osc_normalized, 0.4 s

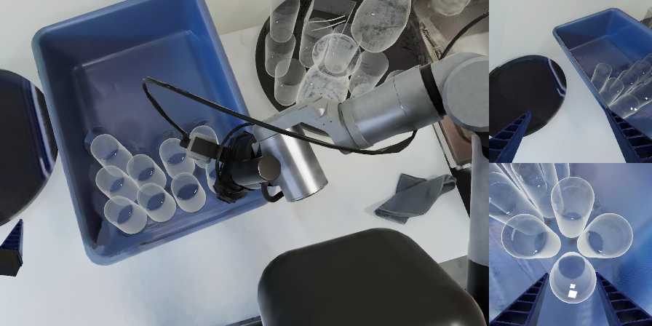R 363 42 108, 26 39 -88, 84 -55 1, 66. L 339 422 268, 77 -29 -58, -36 -93 -2, 103. Camera 130 58 1013, 25 -7 -97, -26 -97 0

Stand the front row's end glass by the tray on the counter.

[0.012, 0.012, -0.015, 0.000, 0.000, 0.000, -0.26, 0.000, 0.000, 0.000, 0.000, 0.000, 0.000, -1.00]
